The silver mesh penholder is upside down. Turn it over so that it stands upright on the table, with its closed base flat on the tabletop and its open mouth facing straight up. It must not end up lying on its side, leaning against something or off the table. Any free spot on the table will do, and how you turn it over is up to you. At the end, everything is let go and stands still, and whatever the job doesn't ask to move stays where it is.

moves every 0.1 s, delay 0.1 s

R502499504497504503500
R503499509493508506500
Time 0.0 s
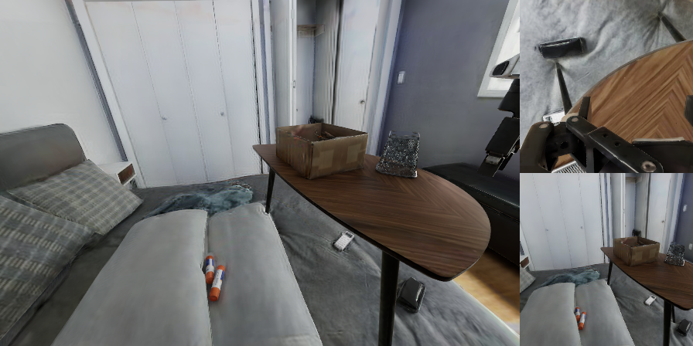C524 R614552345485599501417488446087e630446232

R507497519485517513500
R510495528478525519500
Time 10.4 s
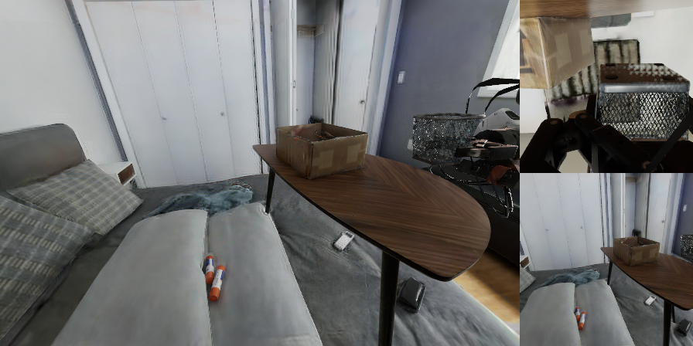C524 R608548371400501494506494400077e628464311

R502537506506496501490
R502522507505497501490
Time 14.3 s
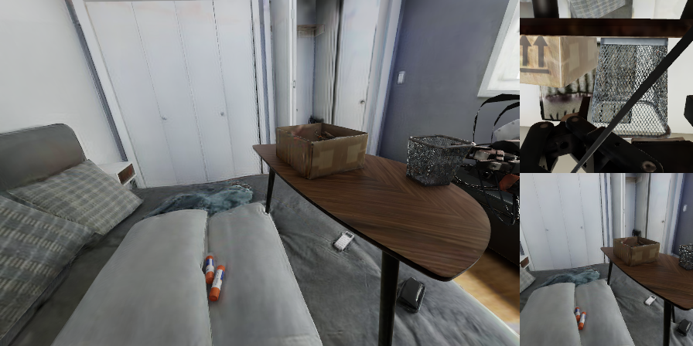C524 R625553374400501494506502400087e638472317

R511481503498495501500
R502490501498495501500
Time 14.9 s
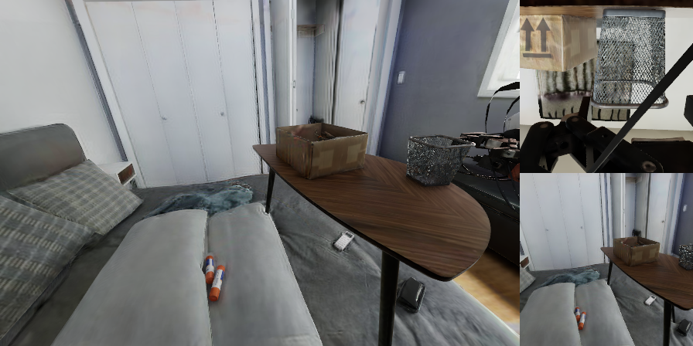C524 R629547375400501492508501400087e640471315

R502500500498497501500
R502501501
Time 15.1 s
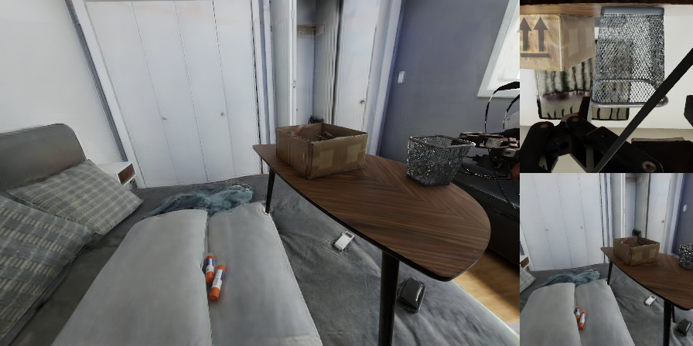C524 R629546375400501491509501400087e640471315

R503503501
R502504501
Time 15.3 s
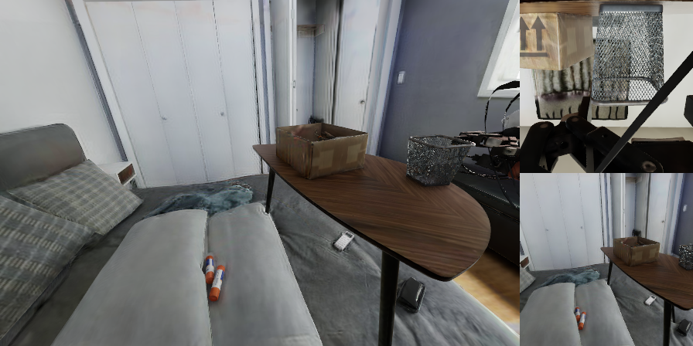C524 R629546375401500490510500401087e641472315

R501504501
R500502500
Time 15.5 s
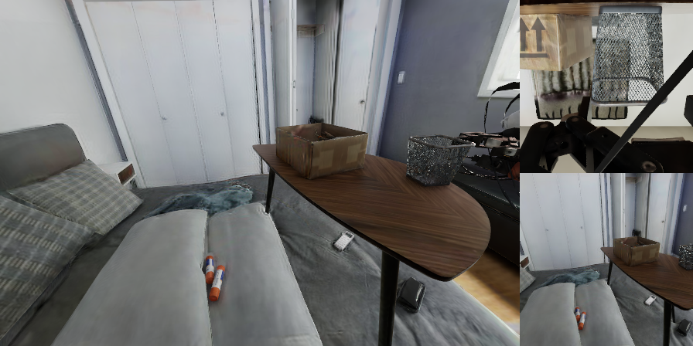C524 R629547375401500490510499401087e641472316

hold
hold
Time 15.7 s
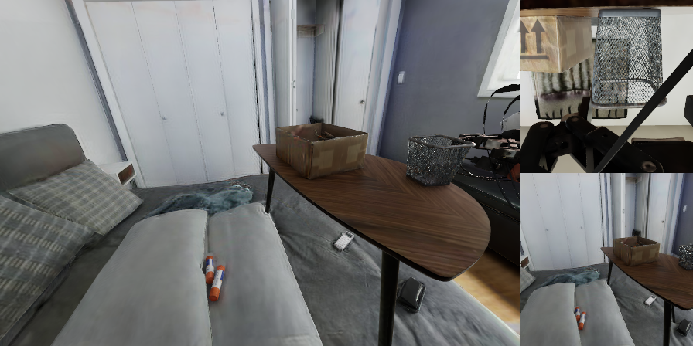C524 R629547375401500489511499401087e641473316

hold
hold
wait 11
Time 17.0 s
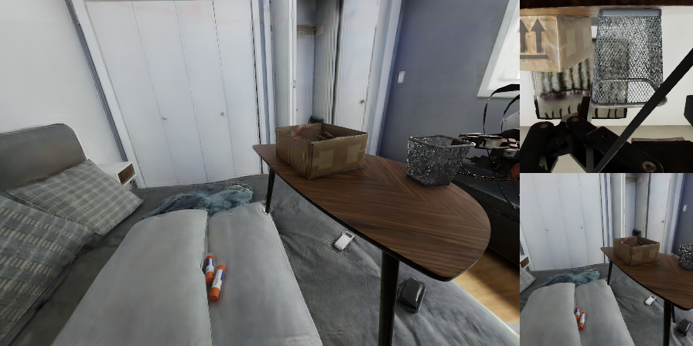C524 R629547375401500489511499401087e641473316

hold
hold
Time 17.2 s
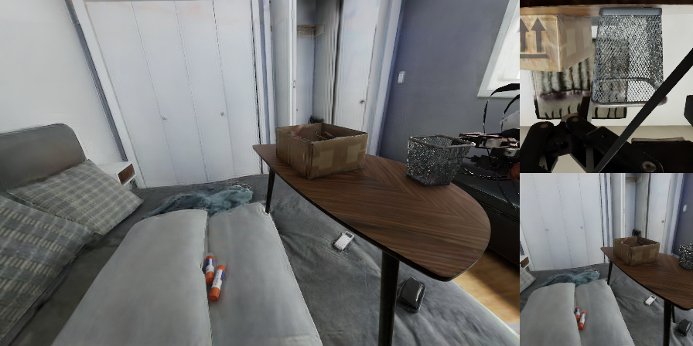C524 R629547375401500489511499401087e641473316

done
